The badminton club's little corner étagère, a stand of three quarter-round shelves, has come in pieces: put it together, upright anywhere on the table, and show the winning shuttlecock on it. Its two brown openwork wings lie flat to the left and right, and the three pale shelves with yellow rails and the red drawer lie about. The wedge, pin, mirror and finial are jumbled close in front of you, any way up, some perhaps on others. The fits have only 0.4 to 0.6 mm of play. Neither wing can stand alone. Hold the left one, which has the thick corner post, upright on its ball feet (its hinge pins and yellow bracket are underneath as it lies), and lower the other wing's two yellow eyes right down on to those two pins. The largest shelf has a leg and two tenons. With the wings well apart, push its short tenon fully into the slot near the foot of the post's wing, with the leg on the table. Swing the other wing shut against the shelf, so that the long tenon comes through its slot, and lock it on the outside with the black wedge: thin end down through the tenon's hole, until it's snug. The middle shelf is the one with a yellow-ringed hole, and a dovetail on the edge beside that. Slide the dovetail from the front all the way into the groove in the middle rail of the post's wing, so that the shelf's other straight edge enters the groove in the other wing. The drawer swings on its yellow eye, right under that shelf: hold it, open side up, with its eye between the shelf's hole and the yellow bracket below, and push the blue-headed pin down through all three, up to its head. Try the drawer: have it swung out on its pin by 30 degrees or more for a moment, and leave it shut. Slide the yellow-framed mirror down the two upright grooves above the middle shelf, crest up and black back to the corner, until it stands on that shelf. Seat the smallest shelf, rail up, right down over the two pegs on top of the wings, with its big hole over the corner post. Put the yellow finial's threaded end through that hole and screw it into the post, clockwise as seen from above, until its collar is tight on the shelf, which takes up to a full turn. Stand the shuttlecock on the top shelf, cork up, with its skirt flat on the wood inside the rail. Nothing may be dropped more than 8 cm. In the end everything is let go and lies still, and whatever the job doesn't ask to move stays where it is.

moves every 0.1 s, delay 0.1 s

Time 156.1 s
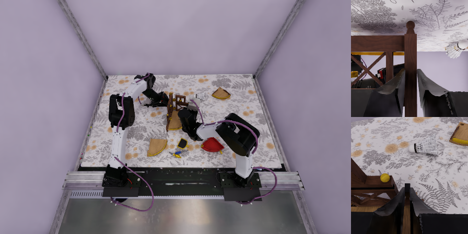C559 R520696386520519596597507478008 L489699391562577486521501598018

R504523500492500495493
R504523500492499495493
R504523500492499495493
R504522500493498494493
R504522500493498494493
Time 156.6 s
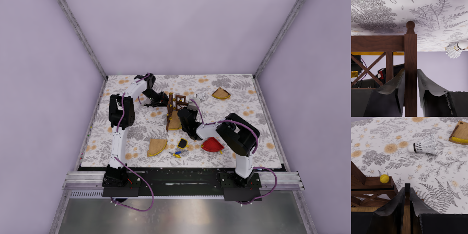C559 R521696387521519596597507477008 L489699391562577486521501598018

R504523500493498494493
R504523500493498494493
R504522500493498494493
R502509500495498491493
R499496500498498488493
R499495500497498483493
R499495500496498478493
R501496501497499481493
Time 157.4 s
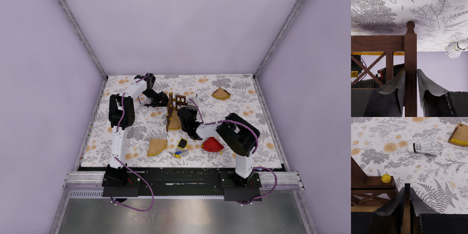C559 R521696387521520596598498479008 L489699391562577486521501598018

R501497501498500486493
R500496501500501491493
R500496502500502493493
R500496502501502493493
R500496502501502493493
